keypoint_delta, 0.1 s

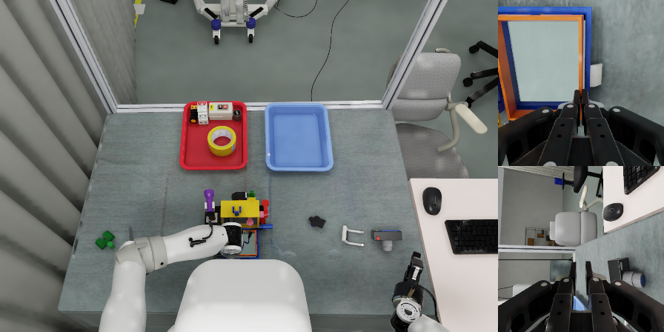R 498 1127 328, 44 26 86, 0 96 -29, 14. L -53 1243 371, -1 100 6, 2 6 -100, 4. Camera 1292, 0 87 49, 100 0 0

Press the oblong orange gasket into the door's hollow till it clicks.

R500500500500504498500496501 L501504499500500505500500496
